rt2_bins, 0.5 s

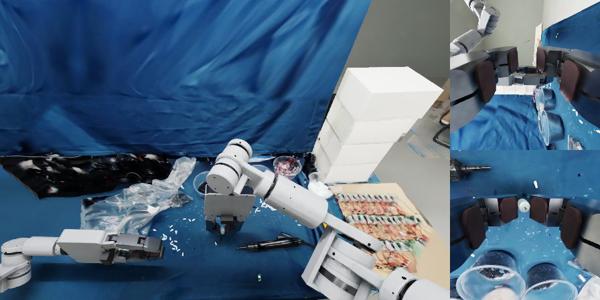R 442 -6 46, 0 8 -100, 0 100 8, 16. L 325 188 164, 0 -100 -1, 0 1 -100, 40. Base. Camera 58 1 864, 72 -1 -70, 0 -100 2

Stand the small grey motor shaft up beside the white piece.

0 129 131 120 123 127 128 215 128 128 128 128 128 128 155 128 128 128
